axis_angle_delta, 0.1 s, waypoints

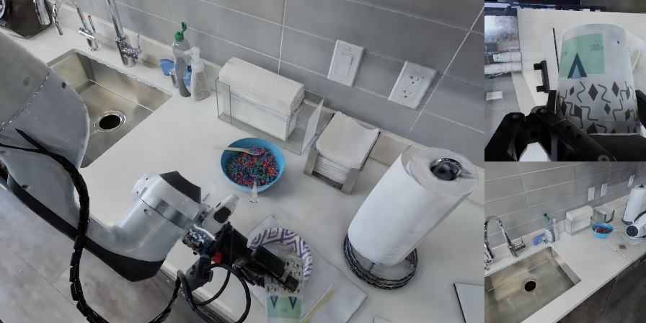R 487 -413 100, 9 -93 -35, -5 34 -94, 77. Camera 290 -451 724, 51 36 -78, 58 -81 0

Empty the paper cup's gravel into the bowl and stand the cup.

position: 0.8 0.1 0.7; rotation: -0.42 0.88 0.23 13.4; gripper: 7.7
